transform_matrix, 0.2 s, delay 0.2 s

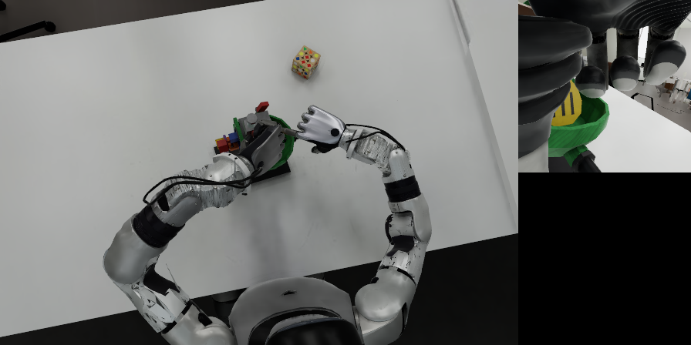R 374 -98 152, 26 26 -93, -51 -78 -36, 84, tips -17 -53 136, -18 -153 128, 2 -77 89, 16 -82 84, 33 -86 75. L 347 9 275, 71 17 -69, 14 -99 -10, 6, tips -2 85 129, -5 105 128, 3 80 84, 18 83 80, 32 84 73. Camera 136 38 864, 24 -4 -97, -17 -99 0
right matrix: 0.823 -0.506 0.260 0.374 -0.564 -0.784 0.259 -0.098 0.072 -0.360 -0.930 0.152; gripper: 0.084; thumb: -0.017 -0.053 0.136; index: -0.018 -0.153 0.128; middle: 0.002 -0.077 0.089; ring: 0.016 -0.082 0.084; little: 0.033 -0.086 0.075
left matrix: 0.695 0.136 0.706 0.347 0.020 -0.985 0.170 0.009 0.719 -0.104 -0.687 0.275; gripper: 0.006; thumb: -0.002 0.085 0.129; index: -0.005 0.105 0.128; middle: 0.003 0.080 0.084; ring: 0.018 0.083 0.080; little: 0.032 0.084 0.073

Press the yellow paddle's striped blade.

right matrix: 0.800 -0.495 0.338 0.375 -0.570 -0.804 0.170 -0.098 0.188 -0.329 -0.926 0.136; gripper: 0.088
left matrix: 0.695 0.137 0.706 0.347 0.021 -0.985 0.171 0.010 0.719 -0.104 -0.687 0.275; gripper: 0.000; thumb: -0.003 0.085 0.129
